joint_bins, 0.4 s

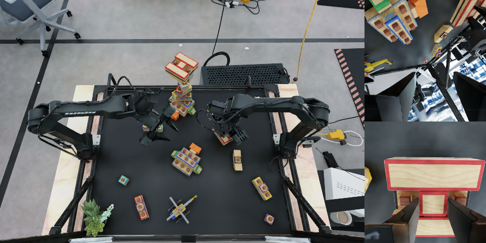R joints -17 94 65 -61 0 -48, 85 -193 75, 0 0 -100, 86 51 0, 31. L joints 14 80 62 -24 28 -120, 11 59 213, -31 -75 -59, 61 -63 47, 45. Camera -295 17 1010, 41 0 -91, 0 -100 0

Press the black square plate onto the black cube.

151 111 117 121 129 83 0 128 128 128 128 128 128 144
